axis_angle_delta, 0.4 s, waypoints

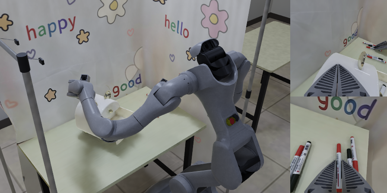R 573 -233 20, 60 10 -80, 34 -93 14, 13. L 621 242 251, 52 -55 -66, -73 -69 0, 0. Camera -794 1015 1332, 63 -53 -56, -64 -77 0

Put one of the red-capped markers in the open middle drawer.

right position: 0.3 0.1 0.8; rotation: 0.10 -0.99 0.13 1.0; gripper: 0.0
left position: 0.0 0.0 0.0
